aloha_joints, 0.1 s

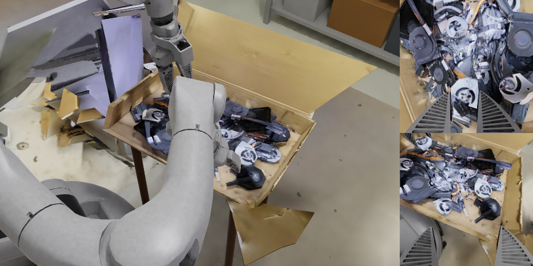R joints 49 -75 -101 -128 104 -67 -20, 461 -211 188, 28 17 -94, 70 -71 8, 118. L joints -28 37 90 -87 -16 48 -63, 570 101 106, 6 -18 -98, -100 -3 -5, 49. Camera 89 -711 1124, 34 50 -79, 83 -56 0
[-0.490, 0.648, 1.568, -1.521, -0.271, 0.841, -1.104, 0.41, 0.857, -1.311, -1.762, -2.228, 1.821, -1.178, -0.343, 0.99]

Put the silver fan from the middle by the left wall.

[-0.475, 0.726, 1.552, -1.517, -0.319, 0.968, -1.104, 0.05, 0.873, -1.261, -1.801, -2.131, 1.462, -1.130, 0.035, 1.00]
